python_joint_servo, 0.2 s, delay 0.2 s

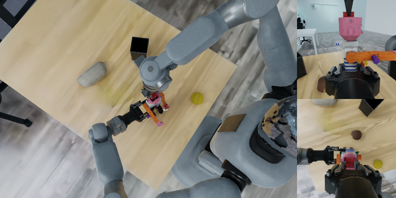R joints -117 -81 91 96 -141 -3 70, 397 33 304, 1 0 -100, -34 -94 0, 24. L joints -1 -42 71 -75 -65 -24 70, 391 34 155, -33 -90 -27, -94 35 0, 37. Camera 251 250 1356, 14 -18 -97, -82 -57 -1
right.servo_j([-2.034, -1.422, 1.583, 1.671, -2.466, -0.052, 1.216])
right.gripper.move(0.024)
left.servo_j([-0.010, -0.727, 1.238, -1.303, -1.130, -0.426, 1.227])
left.gripper.move(0.037)

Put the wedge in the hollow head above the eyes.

right.servo_j([-2.052, -1.426, 1.572, 1.678, -2.480, -0.044, 1.195])
right.gripper.move(0.000)
left.gripper.move(0.000)
